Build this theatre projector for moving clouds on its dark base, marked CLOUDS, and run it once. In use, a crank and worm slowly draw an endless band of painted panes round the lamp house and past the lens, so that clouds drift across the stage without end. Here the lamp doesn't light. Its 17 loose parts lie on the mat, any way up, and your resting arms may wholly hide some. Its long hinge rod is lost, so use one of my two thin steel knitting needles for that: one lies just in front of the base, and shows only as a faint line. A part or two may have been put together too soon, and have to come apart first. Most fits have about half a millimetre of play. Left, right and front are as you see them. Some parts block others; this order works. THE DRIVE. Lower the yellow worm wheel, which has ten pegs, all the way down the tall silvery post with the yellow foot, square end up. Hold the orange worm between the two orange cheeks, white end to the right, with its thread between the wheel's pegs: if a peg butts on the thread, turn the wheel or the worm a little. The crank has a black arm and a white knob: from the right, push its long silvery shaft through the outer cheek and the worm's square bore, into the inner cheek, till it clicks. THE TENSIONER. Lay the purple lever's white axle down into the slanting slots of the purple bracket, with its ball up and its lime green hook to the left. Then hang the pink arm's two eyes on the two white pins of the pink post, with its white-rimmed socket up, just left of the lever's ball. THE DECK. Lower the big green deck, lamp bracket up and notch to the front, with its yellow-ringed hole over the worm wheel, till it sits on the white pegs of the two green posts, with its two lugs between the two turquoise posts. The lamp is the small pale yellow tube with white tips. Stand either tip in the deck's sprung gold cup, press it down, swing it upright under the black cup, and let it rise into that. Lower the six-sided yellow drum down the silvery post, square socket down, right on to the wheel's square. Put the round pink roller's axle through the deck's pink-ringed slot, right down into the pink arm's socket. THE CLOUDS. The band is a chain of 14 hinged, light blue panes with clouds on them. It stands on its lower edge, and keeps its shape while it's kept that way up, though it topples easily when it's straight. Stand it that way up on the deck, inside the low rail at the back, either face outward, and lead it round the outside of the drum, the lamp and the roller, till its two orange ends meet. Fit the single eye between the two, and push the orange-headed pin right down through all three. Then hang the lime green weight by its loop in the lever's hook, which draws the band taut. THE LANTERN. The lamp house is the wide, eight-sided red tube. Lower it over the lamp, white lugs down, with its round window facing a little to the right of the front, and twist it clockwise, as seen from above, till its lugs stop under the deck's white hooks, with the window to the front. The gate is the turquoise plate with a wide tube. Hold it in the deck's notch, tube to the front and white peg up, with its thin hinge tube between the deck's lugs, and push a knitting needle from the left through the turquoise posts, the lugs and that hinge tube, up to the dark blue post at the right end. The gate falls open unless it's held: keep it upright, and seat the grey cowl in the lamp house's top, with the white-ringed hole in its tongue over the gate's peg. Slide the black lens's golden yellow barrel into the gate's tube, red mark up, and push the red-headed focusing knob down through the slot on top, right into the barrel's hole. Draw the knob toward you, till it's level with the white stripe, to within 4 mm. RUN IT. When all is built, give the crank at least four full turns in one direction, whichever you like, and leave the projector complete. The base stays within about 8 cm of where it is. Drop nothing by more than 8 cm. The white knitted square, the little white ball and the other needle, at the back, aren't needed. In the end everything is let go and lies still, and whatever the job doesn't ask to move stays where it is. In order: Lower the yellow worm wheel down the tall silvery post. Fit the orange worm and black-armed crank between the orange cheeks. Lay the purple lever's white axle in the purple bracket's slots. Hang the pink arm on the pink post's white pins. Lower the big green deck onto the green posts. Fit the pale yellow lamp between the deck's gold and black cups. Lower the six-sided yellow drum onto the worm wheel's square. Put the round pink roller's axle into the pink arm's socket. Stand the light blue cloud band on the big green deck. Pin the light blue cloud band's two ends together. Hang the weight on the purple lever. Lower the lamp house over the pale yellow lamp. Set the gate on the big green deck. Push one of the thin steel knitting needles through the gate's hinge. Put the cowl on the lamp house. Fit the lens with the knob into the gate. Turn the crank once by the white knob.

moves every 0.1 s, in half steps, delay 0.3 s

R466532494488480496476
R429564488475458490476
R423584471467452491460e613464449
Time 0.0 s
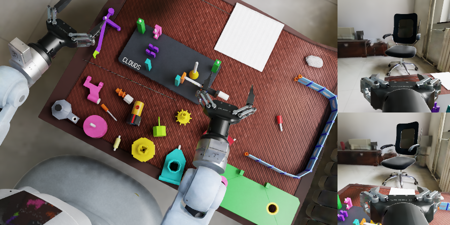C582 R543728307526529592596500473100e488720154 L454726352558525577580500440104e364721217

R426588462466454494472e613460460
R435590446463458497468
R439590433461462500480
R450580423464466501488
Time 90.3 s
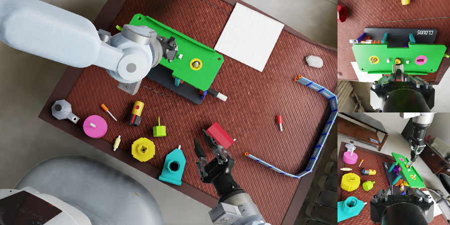C582 R522736271465547581564449557032e560639144 L505738332528587541413505549017e407629316

L498502501
hold
hold
hold
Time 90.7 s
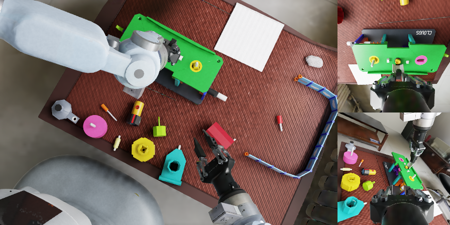C582 R522736271465547581564449557032e560639144 L506740331525587543413500550017e409632316

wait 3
L500502500e494520502
L502504499e494524502
L501512497
L502512499
L502512499
L502512499
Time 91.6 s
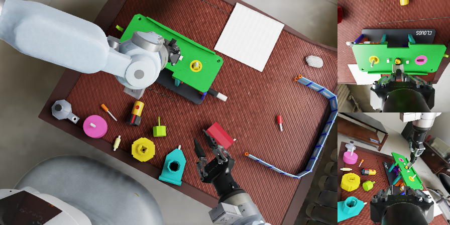C582 R522736271465547581564449557032e560639144 L506741331524587544413500549017e409634316

L501512497e494526502
L500508500e494524502
hold
hold
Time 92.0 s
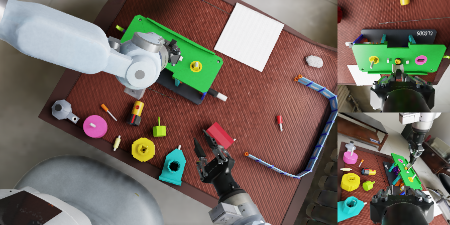C582 R522736271465547581564449557032e560639144 L506742331525586544413500549017e409636316

hold
L499502498498500501516
L499502498498500501516
L500502500500500500513
L501502497500500500505
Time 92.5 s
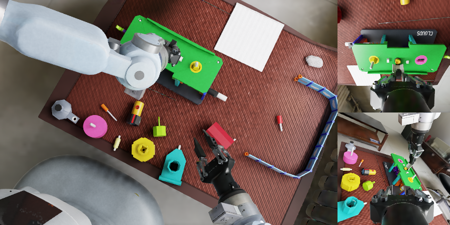C582 R522736271465547581564449557032e560639144 L506742331524587543413500549023e408638316

L500502496
hold
hold
L495476487
